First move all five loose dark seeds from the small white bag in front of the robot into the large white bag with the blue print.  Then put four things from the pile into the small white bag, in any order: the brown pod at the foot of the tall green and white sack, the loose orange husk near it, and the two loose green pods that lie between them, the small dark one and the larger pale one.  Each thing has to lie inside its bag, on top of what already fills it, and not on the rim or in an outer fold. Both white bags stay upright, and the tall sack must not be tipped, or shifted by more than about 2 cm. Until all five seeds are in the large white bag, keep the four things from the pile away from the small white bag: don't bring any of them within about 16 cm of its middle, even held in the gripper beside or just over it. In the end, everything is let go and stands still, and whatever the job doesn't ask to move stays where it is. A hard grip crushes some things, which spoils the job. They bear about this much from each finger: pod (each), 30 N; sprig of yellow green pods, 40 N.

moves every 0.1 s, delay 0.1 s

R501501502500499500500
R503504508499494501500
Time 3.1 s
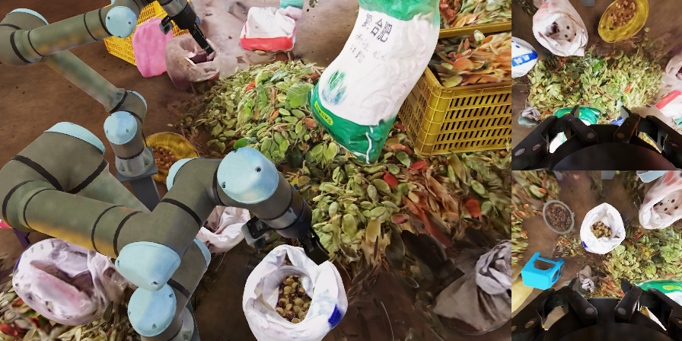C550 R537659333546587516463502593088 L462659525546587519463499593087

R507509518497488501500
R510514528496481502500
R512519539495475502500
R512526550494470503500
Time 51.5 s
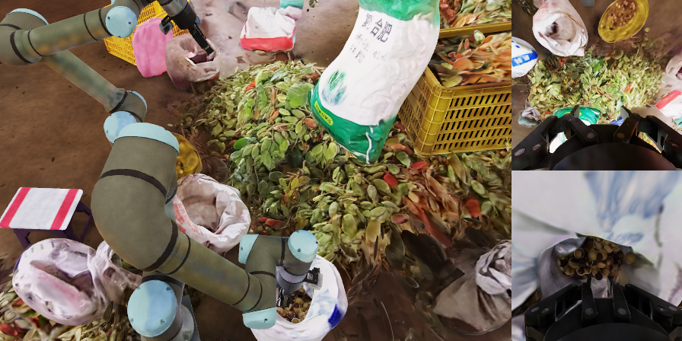C550 R528764338492599492479490403034 L462659525546587519463499593087

R485453520
R481456523
R478458526
R478458526
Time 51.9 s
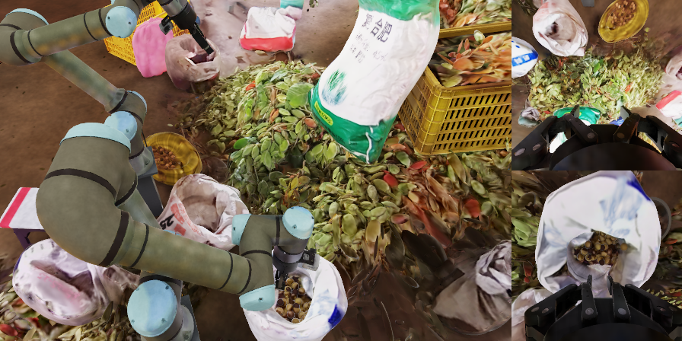C550 R522747345492599492479490403034 L462659525546587519463499593087

R478457526
R478457525
R486473516
R494489507
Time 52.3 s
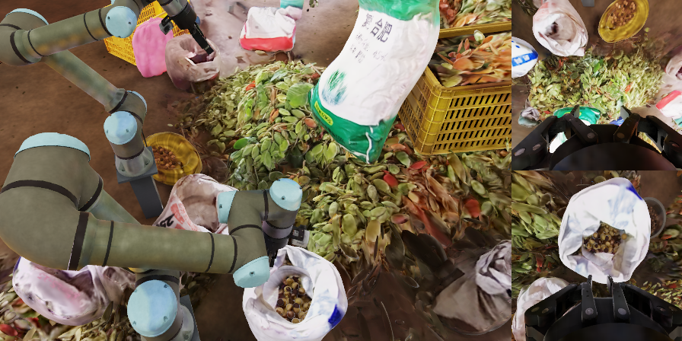C550 R515732354492599492479490403034 L462659525546587519463499593087

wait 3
R501501503500498500500
R502505511499492501500
R503511523499482502500
R503518536498471503500
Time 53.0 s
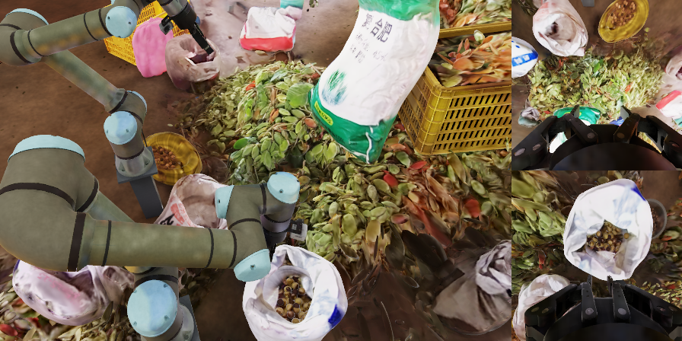C550 R514732357492599491485490402034 L462659525546587519463499593087

R500526548497463504500
R495533559496456505500
R487541568496451506500
R478548575496447507500
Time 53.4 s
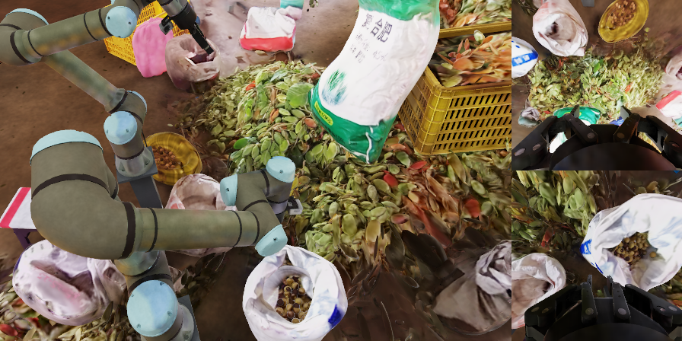C550 R513742375493598483532487406034 L462659525546587519463499593087

R466556578495444508500
R455562578494443508500
R443566573493443507500
R435568565493445507500
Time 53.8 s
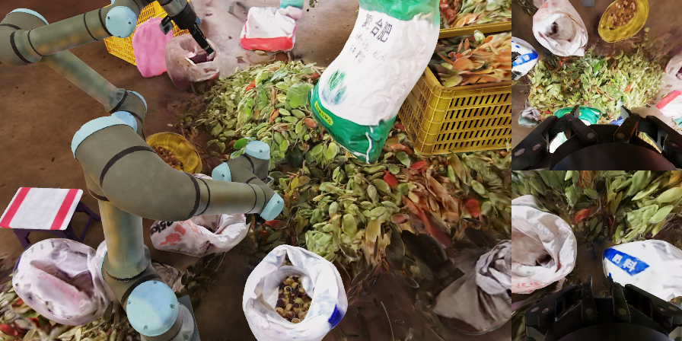C550 R501762403499597474586488451034 L462659525546587519463499593087

R430567554493447507500
R430565543493452507500
R434559532493458505500
R443550522494466504500
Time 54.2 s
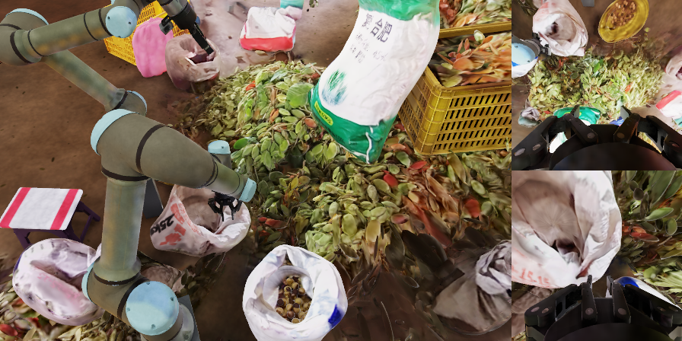C550 R476786422509594468599495514034 L462659525546587519463499593087

R456538514495474503500
R472523507497484502500
R488510503499493501500
R497502501
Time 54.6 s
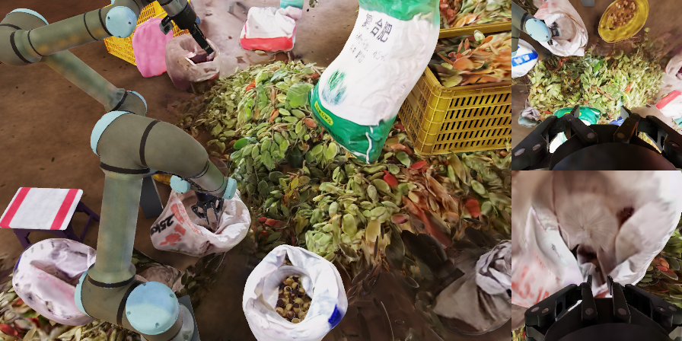C550 R461799428516593467590500543034 L462659525546587519463499593087

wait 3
R501501499
R501502499
R501503498
R501503499
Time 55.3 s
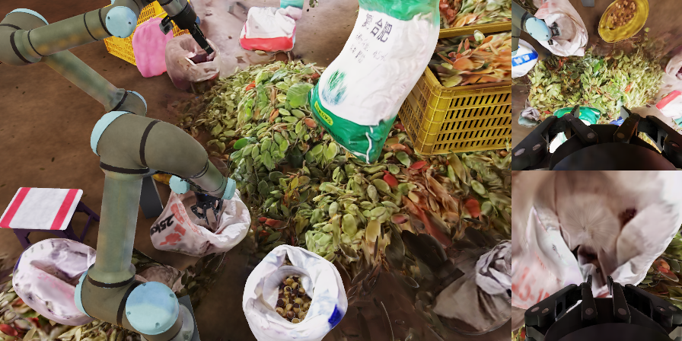C550 R461800427516593467590500544034 L462659525546587519463499593087

R501503499
R501503499
R501502499
R501502499
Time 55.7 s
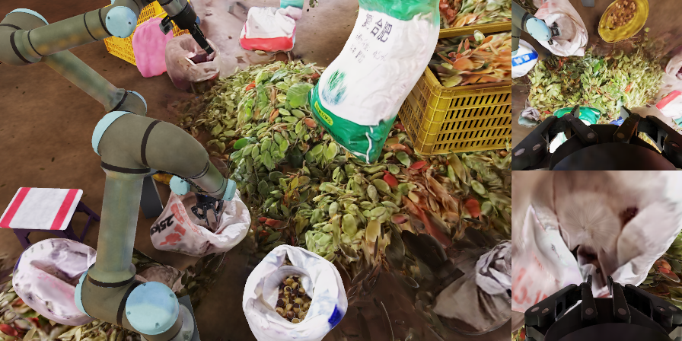C550 R461801427516593467590500544034 L462659525546587519463499593087

R501502499
R501502499
R501502499
R501503499
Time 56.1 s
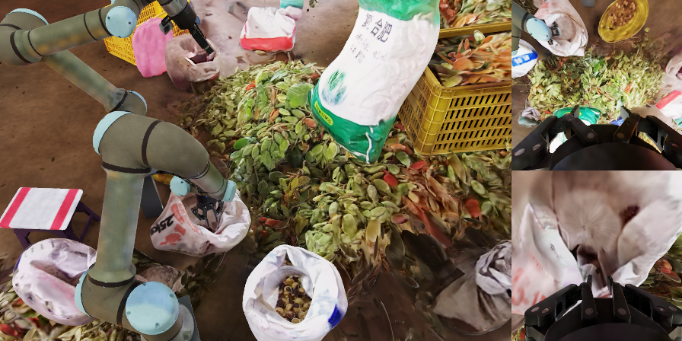C550 R461801427516593467590500544034 L462659525546587519463499593087

R501503499
R501503499
R501502499
R501502499
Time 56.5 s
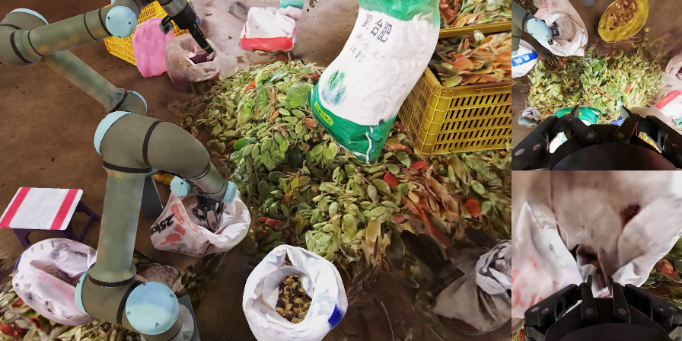C550 R461802426516593467590500544034 L462659525546587519463499593087

R501502499
R501502499
R501503499
R501503499
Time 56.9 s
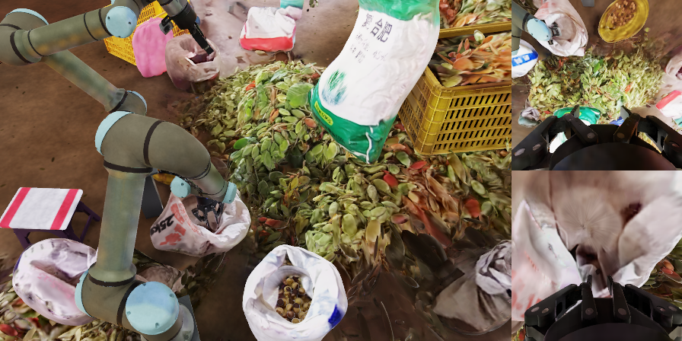C550 R461803426516593467590500544034 L462659525546587519463499593087

R501503499
R501502498
R501502498
R501502499
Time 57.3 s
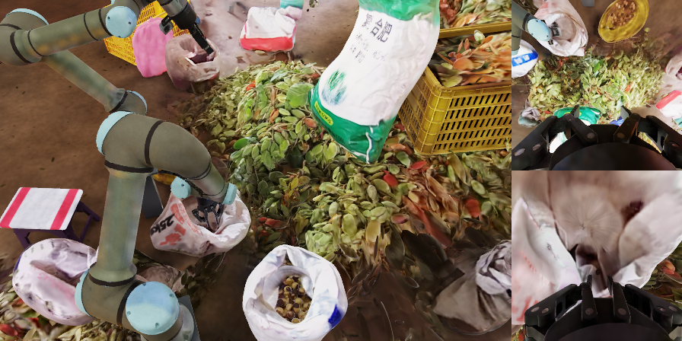C550 R462804426516593467590500544034 L462659525546587519463499593087

R501502500
R501502499
R501502500
R501503499
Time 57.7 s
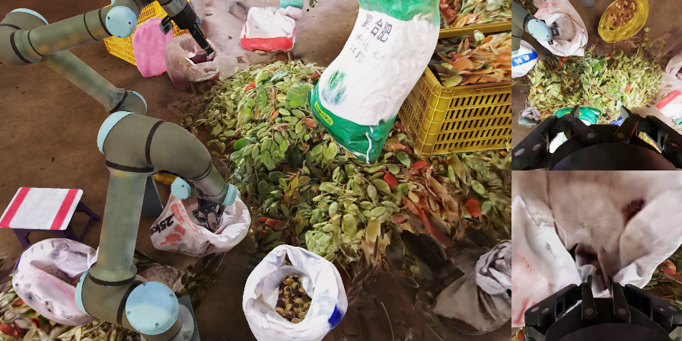C550 R462805425516593467590500544034 L462659525546587519463499593087

R501503499
R501503499
R501502499
R501502499
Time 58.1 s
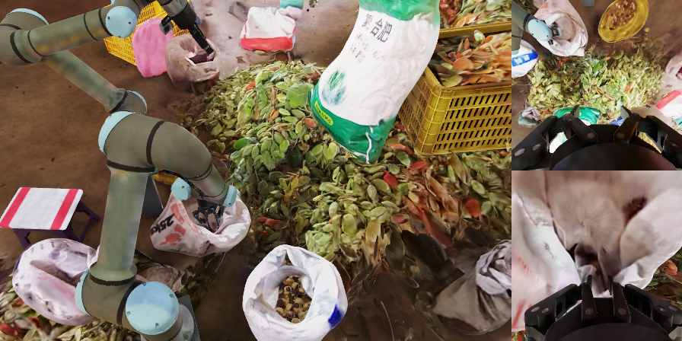C550 R462806425516593467590500544034 L462659525546587519463499593087

R501502499
R501502499
R501502499
R501502499
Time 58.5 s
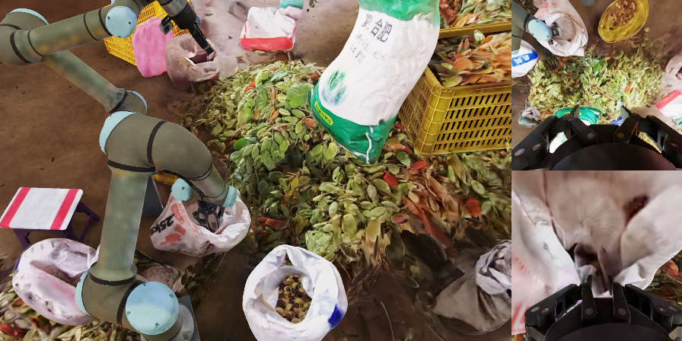C550 R462806425516593467590500544034 L462659525546587519463499593087

R501503499
R501503499
R501503499
R501502499
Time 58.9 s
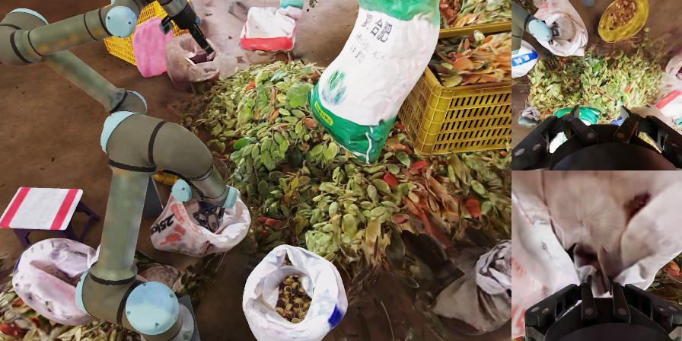C550 R462807424516593467590500544034 L462659525546587519463499593087

R501502499
R501502499
R501502499
R501502499
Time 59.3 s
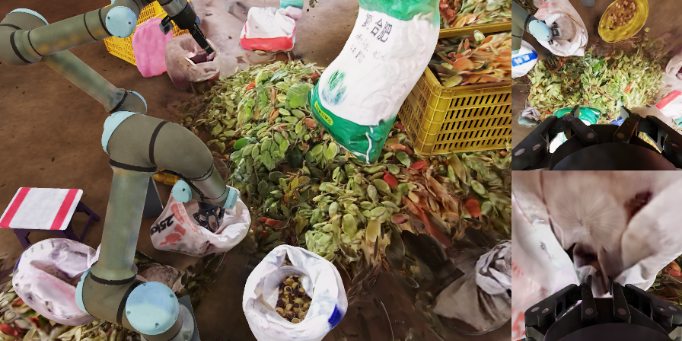C550 R462808424516593467590500544034 L462659525546587519463499593087

R501503499
R501503498
R501503498
R501502499
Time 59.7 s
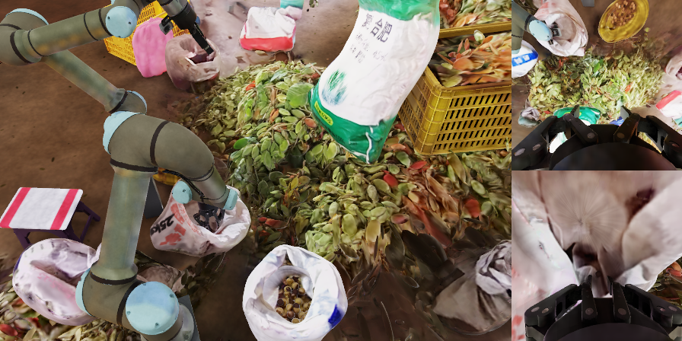C550 R463809424516593467590500544034 L462659525546587519463499593087

R501502500
R501502499
R501502500
R501502499
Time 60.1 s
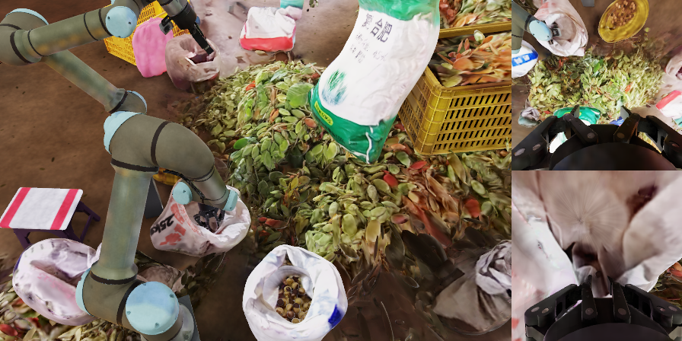C550 R463810423516593467590500544034 L462659525546587519463499593087

R501503499
R501503499
R501503499
R501502499
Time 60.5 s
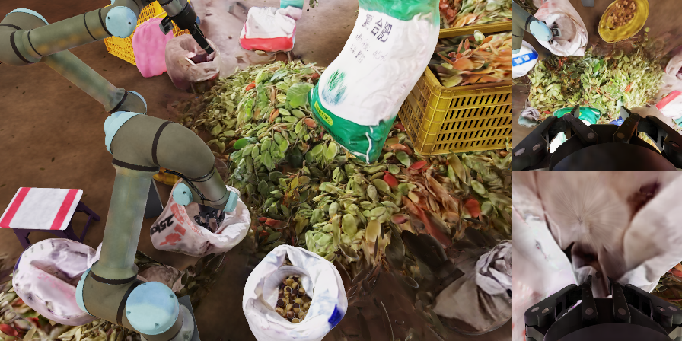C550 R463811423516593467590500544034 L462659525546587519463499593087

R501502499
R501502499
R501503499
R501503499
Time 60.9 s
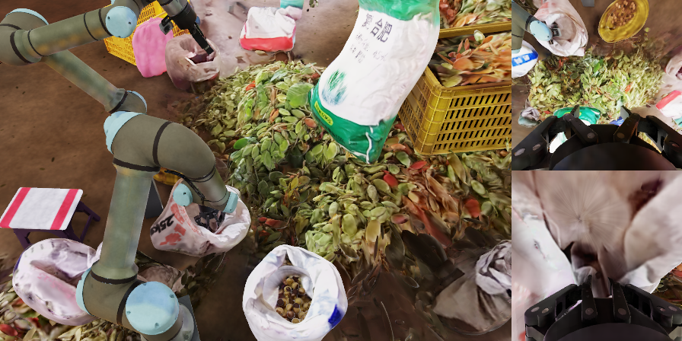C550 R463811423516593467590500544034 L462659525546587519463499593087

R501503499
hold
R501502499
R501502499
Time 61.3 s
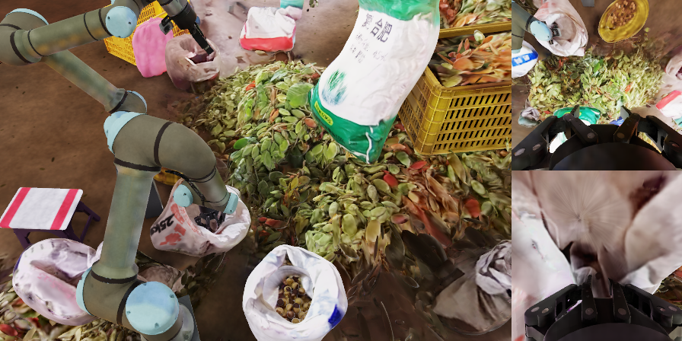C550 R463812423516593467590500544034 L462659525546587519463499593087

R501503499
R501503499
R501503499
R501502499
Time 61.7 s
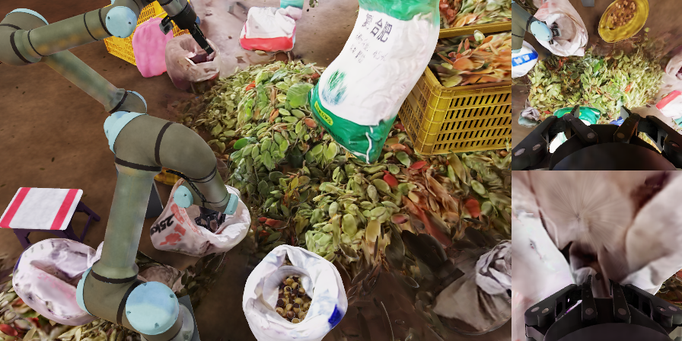C550 R463813422516593467590500544034 L462659525546587519463499593087

hold
R500502499
R501502499
R501503499
R501503499
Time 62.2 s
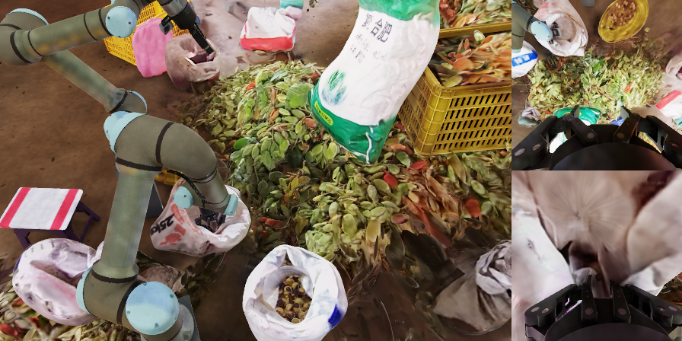C550 R464814422516593467590500544034 L462659525546587519463499593087

R501503499
R501502499
R501502499
R500502499
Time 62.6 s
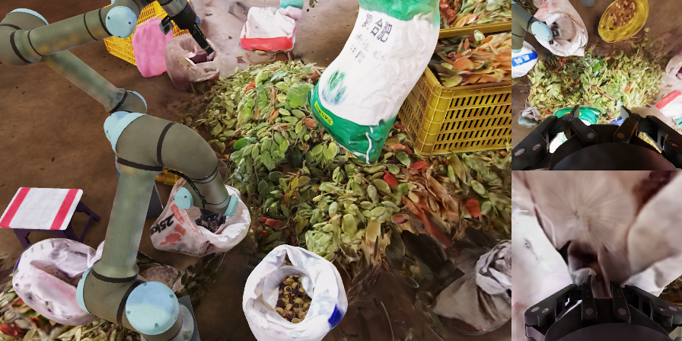C550 R464815422516593467590500544034 L462659525546587519463499593087

R501502499
R501502499
R501503499
R501503499
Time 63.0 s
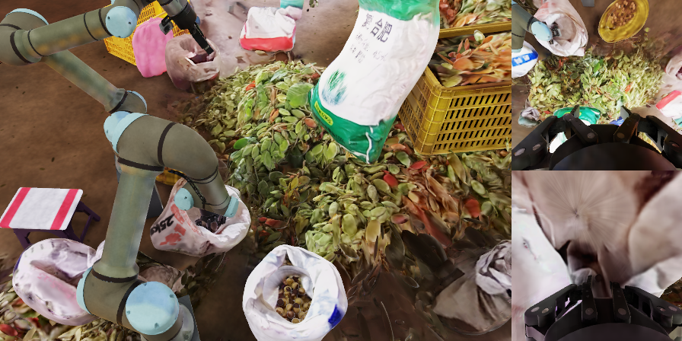C550 R464816421516593467590500544034 L462659525546587519463499593087

R501503499
R501502499
hold
hold
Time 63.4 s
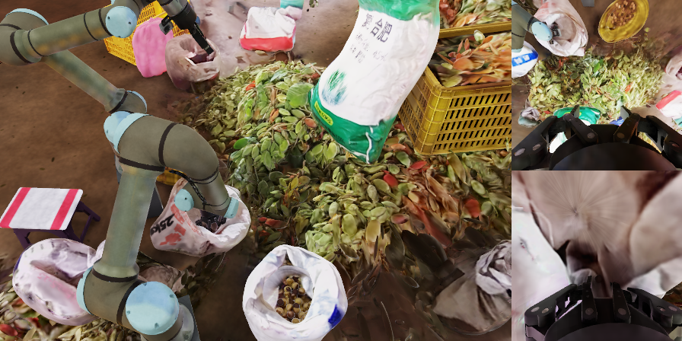C550 R464817421516593467590500544034 L462659525546587519463499593087

hold
hold
R500500500500500499475
R500500500500500499475
R500500500500500500476
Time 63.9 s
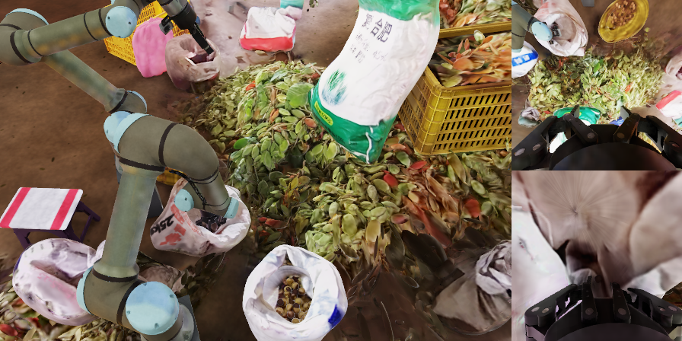C550 R464817421516593467590500544026 L462659525546587519463499593087

R499500500500500500491
R499500500500500500491
R500499500500500500491
hold
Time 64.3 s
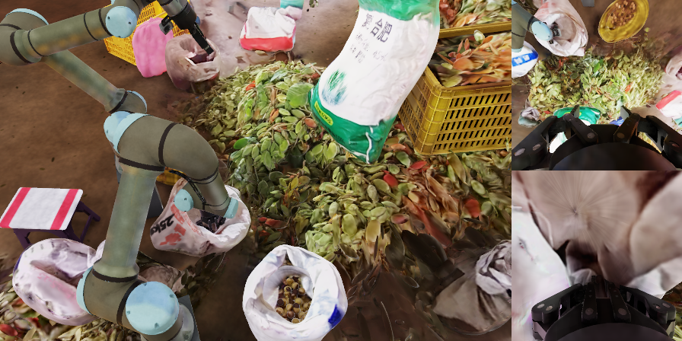C550 R464817421516593467590499543019 L462659525546587519463499593087

hold
hold
R498487505
R496474510
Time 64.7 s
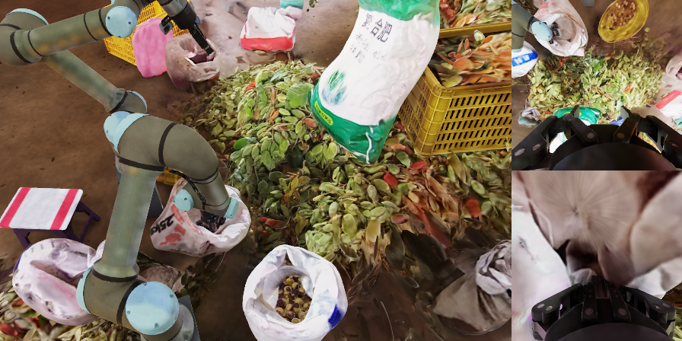C550 R464816421516593467590500544019 L462659525546587519463499593087

R492454517
R490445521
R497440513500501499490
R506442503500503499490
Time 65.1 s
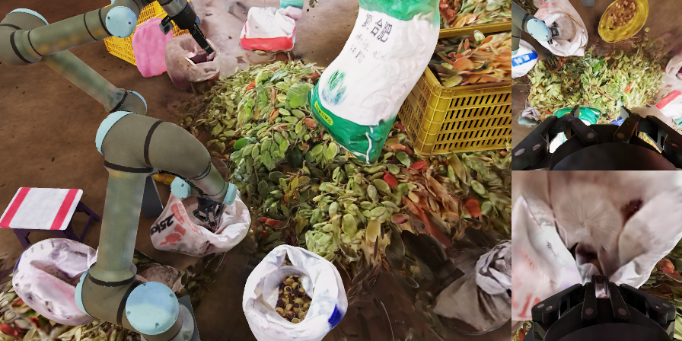C550 R462800426516593467590500543019 L462659525546587519463499593087

R518454486501510498490
R524464478503517497490
R532470467503522496490
R536466463503522496490
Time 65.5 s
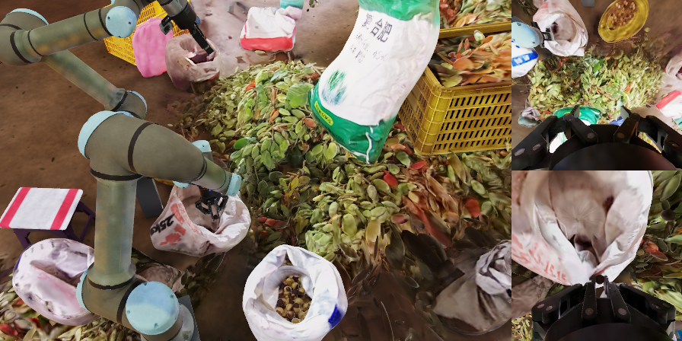C550 R468784421514593466595496530019 L462659525546587519463499593087

R539465459503521497490
R539465458503521497490
R539465459503521496490
R539465459503522496490
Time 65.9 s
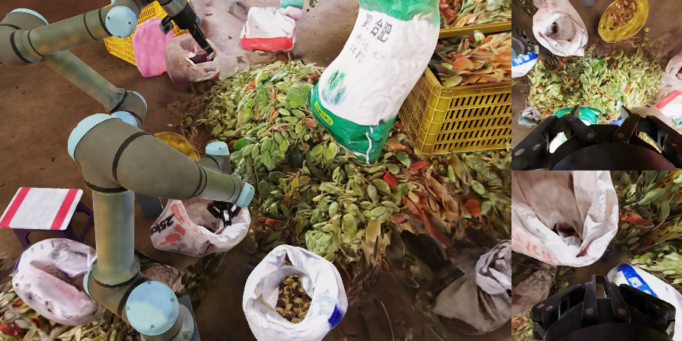C550 R482772407509594467600492503019 L462659525546587519463499593087

R539465459503521496490
R539466458503522497490
R539466459502521496490
R539466459502522496490
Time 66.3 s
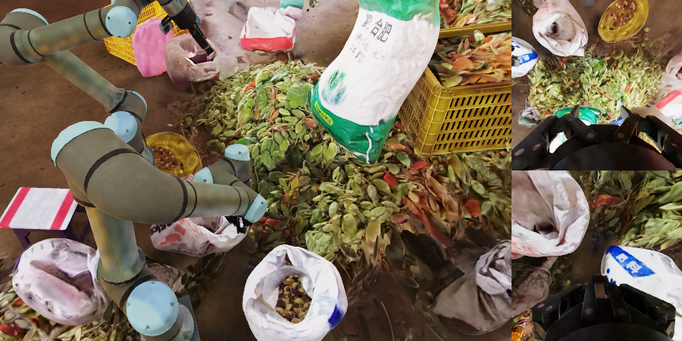C550 R496759392505595468596487476019 L462659525546587519463499593087

R539465459502521496490
R539465458503521496490
R539465459503521496490
R540465459503521496490
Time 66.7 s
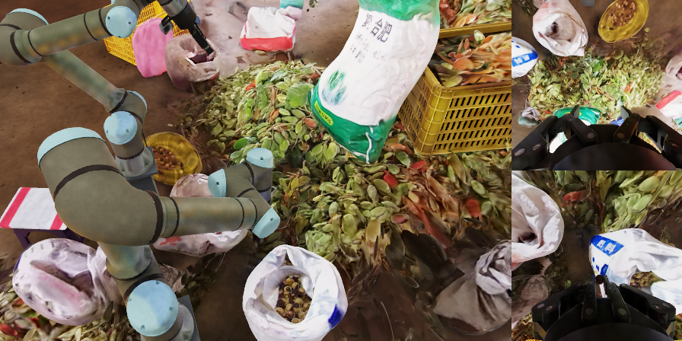C550 R510746376501595470585483451019 L462659525546587519463499593087

R540465460503522497490
R540465460503521496490
R525477475502514498490
R511490489501506499490
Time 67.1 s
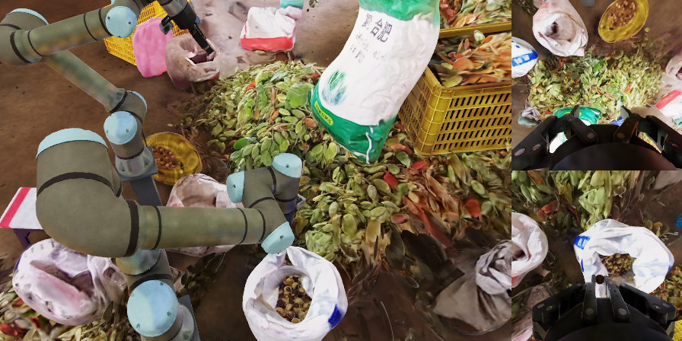C550 R524734362498596474569482430019 L462659525546587519463499593087

hold
hold
hold
R503506497501503499490
R509520491502511498490
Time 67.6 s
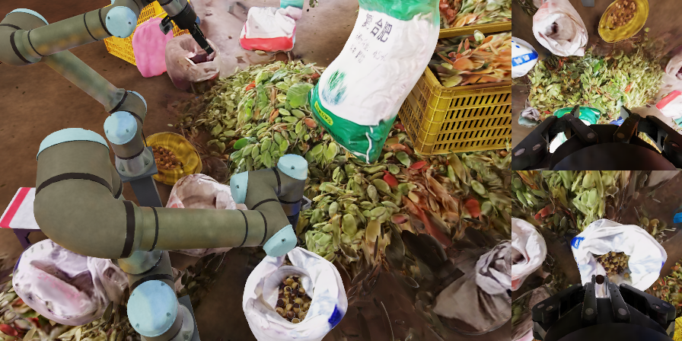C550 R525733361498597474566482427019 L462659525546587519463499593087

R514540480503522496490
R518556471504532494490
R516565463505539493490
R511566459506543493490
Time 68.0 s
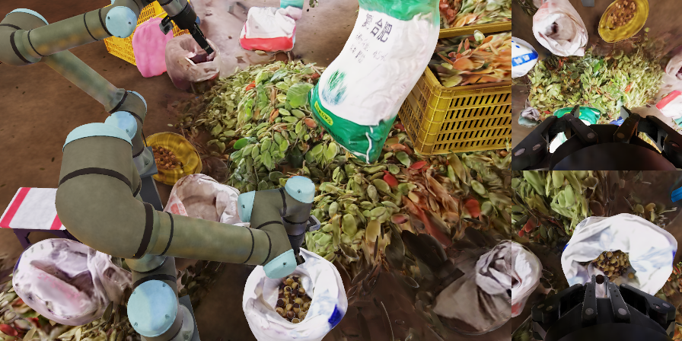C550 R530747353497598479542482411019 L462659525546587519463499593087

R504562458506543493490
R499553462505538494490
R496540470504530495490
R496524481502520497490
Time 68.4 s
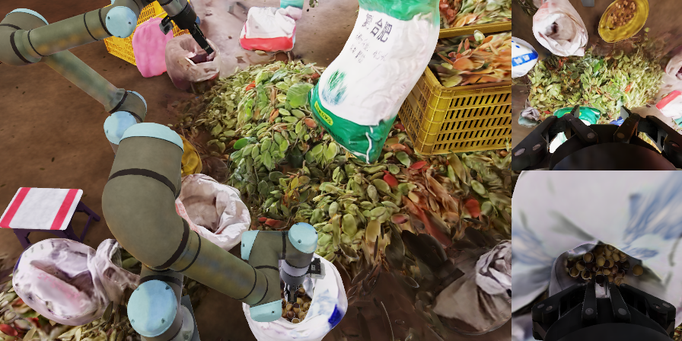C550 R532769339497599488491488401019 L462659525546587519463499593087

R497511492501509499490
R499503499
hold
hold
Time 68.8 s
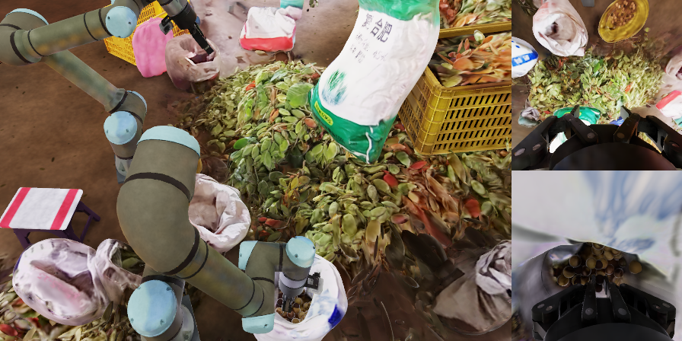C550 R531773335497599490479489403019 L462659525546587519463499593087

hold
R500499500500500500516
R500499500500500500516
R500498500500500500516
